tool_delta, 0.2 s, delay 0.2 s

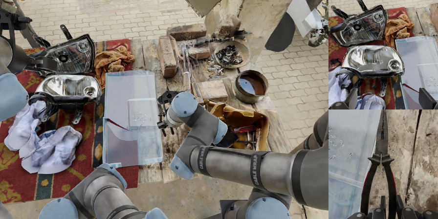R 45 867 423, -9 97 24, 93 0 36, 18. L -349 494 413, -1 87 49, 100 1 -1, 88. Camera 923, 2 87 50, 100 -2 0

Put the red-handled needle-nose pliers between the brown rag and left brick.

R508494490500500500483
